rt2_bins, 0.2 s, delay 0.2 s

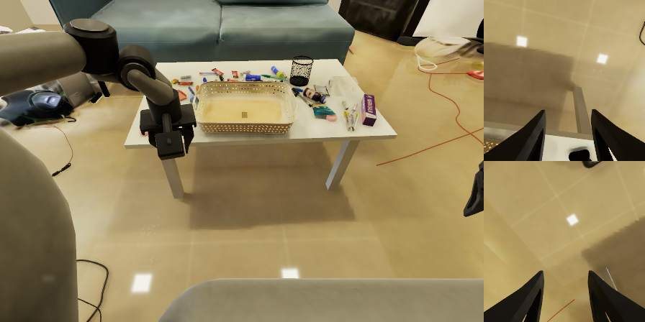R 284 -362 157, 0 1 -100, 50 87 0, 39. L 446 202 157, 0 1 -100, -26 97 1, 39. Base. Camera 65 61 521, 69 -1 -72, 0 -100 1

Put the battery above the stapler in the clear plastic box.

0 128 128 128 128 128 128 143 128 128 128 128 128 128 141 136 128 128
